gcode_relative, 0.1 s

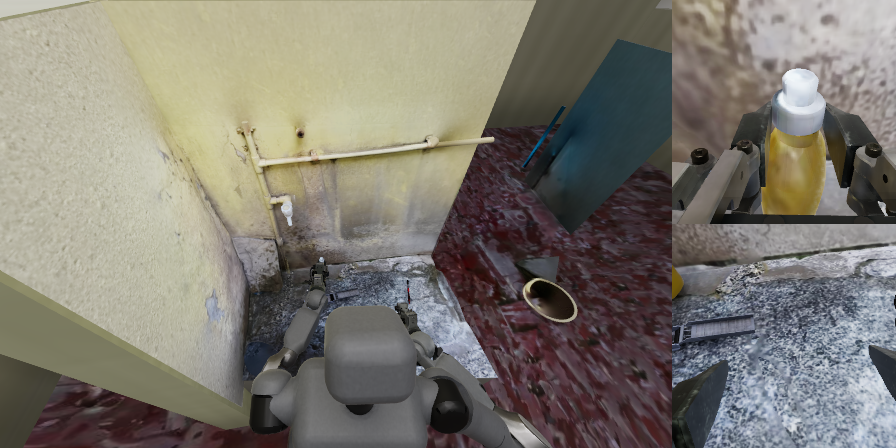R 420 -213 252, 80 13 -59, 15 -99 -1, 88. L 725 121 191, 96 -3 -27, -3 -100 0, 31. Camera -127 62 1368, 70 -2 -72, -1 -100 1

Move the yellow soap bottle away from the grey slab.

T2 G91 G1 X4.0 Y-23.7 Z-0.8 A0.2 B-0.4 C-1.7 S0.0
